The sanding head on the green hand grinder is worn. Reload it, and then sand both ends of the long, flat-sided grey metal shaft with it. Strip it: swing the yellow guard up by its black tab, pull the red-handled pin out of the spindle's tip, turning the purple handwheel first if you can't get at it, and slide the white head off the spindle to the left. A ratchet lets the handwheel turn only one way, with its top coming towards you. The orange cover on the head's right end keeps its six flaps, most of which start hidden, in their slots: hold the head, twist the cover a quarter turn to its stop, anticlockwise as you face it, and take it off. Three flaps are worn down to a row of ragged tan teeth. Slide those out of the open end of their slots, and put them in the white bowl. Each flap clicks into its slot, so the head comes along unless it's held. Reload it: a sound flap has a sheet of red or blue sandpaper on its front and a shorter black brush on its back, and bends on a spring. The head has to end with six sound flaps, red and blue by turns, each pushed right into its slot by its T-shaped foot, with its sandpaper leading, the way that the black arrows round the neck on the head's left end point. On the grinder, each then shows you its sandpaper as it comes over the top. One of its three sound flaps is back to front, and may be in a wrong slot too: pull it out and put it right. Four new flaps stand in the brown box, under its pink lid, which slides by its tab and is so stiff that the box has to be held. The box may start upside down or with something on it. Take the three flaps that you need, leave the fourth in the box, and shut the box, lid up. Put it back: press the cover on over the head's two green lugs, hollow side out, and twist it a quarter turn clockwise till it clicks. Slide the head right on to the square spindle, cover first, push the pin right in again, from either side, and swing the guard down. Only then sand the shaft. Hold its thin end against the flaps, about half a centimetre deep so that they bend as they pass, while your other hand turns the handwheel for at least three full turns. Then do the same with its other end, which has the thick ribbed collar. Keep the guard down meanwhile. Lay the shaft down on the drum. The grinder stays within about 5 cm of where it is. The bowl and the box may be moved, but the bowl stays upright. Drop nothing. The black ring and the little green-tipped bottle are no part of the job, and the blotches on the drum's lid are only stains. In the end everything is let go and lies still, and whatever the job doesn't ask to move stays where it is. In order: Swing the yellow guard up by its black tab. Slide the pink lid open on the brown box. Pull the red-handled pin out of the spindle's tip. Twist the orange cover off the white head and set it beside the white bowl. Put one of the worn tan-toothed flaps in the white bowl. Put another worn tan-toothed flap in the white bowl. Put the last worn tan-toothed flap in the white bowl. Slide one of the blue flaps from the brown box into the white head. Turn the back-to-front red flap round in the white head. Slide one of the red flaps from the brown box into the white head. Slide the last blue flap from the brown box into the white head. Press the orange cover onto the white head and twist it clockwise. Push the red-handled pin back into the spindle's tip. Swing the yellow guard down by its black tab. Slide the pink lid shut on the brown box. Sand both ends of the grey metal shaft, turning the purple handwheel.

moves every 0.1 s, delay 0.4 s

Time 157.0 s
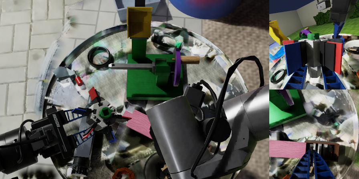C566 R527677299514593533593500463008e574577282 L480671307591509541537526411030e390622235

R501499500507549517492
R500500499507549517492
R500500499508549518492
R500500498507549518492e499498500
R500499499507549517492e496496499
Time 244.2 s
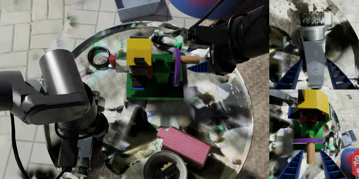C566 R535665343447583518501479598042e602598273 L469696302500600494401500512058e419593279

R500500500500500500480 L500500500500500500460
R500500500500500500480 L500500500500500500460
R500499500500500500480 L500500500500499500460
R500500498 L500494500
R500500497 L500488500
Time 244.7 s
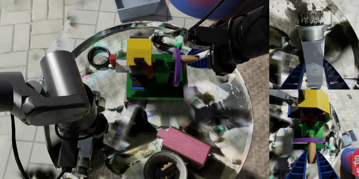C566 R535665343447583518501479598020e602599273 L469696302499600495401500512041e419593280

R500500495 L501484502
R500500495 L502483505
R500500495 L503483503
R500500495 L503483503
R500501495 L504482503
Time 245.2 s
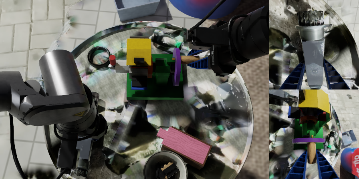C566 R535665343448583518501479598020e603598273 L468694301498600494401499512041e418592279

R500501496 L503483503
R500501497 L506483502500500499490
R500500498 L508484501
L509484502500499500490
L508484502
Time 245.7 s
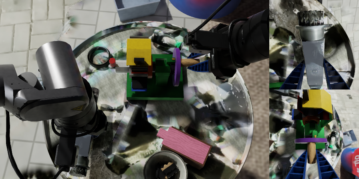C566 R535666341448583518501479598020e604598272 L469687301498600494401499512041e418588278

L511486501
L512487501500499499490
L513488499
L512488501499499500490
L513489500
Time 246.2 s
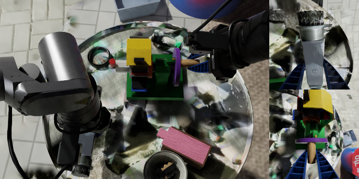C566 R535666340448583518501479598020e604598271 L472681300498600492401499511041e419585279

L514489500500498499490
L514490499499498499490e511489503
L514490499e513488503
L513490500500499500490
L513491500
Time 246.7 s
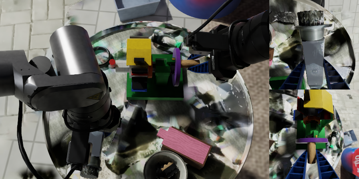C566 R535666340448583518501479598020e604598271 L478676298498599490400499510041e423584280

L514491499499499500490
L515491499499498500490
L515491499
L515492499499499499490e513490501
L515492499e514489501
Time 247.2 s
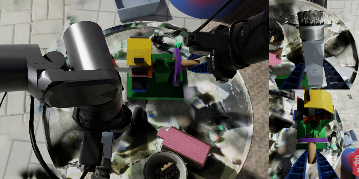C566 R535666340448583518501479598020e605598271 L484673296498599487400499508041e428580282

L513492500499498500490
L514493498
L515493498499499500490
L515492498
L514492499499498499490
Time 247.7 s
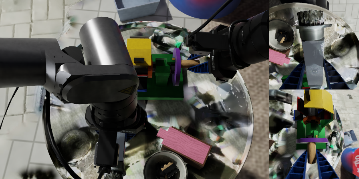C566 R535666340448583518501479598020e605598271 L491670294499599484400500506041e435578283

L510494500
L509494501e509491499
L509493500e510490499
L509492500500499500490
L508494500
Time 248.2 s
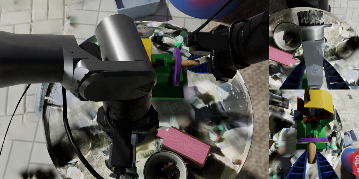C566 R535666340448583518501479598020e605598271 L497668292499598481400499504041e440577284

L508494500
L508494500500499499490
L508494500
L506495501
L504496504
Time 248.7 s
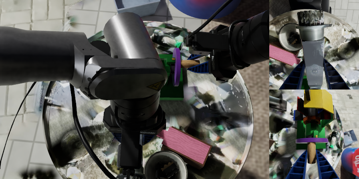C566 R535666340448583518501479598020e605598271 L500666291499598480400499503041e443575284

L502497506
L502498506
L502499506
L502499506
L502498504
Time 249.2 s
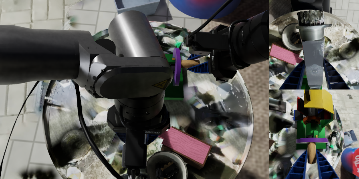C566 R535666340448583518501479598020e605598271 L502665291499598480400499503041e445575284

L501499504
L501499505
L501499506
L501499505
L501499505
